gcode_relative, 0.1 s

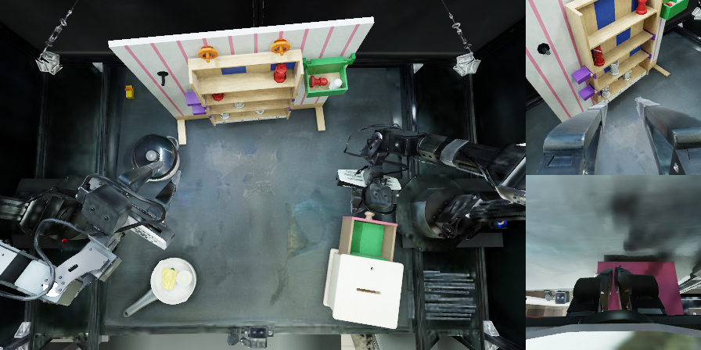R 16 -257 46, -75 13 -64, -17 -99 -1, 0. L 76 151 338, 77 -50 -40, -55 -84 -1, 26. Camera 15 -2 855, 11 -1 -99, 0 -100 1

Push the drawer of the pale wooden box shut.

T1 G91 G1 X-10.1 Y2.1 Z-0.2
T2 G91 G1 X0.0 Y0.0 Z0.0 A0.0 B0.0 C0.0 S24.7
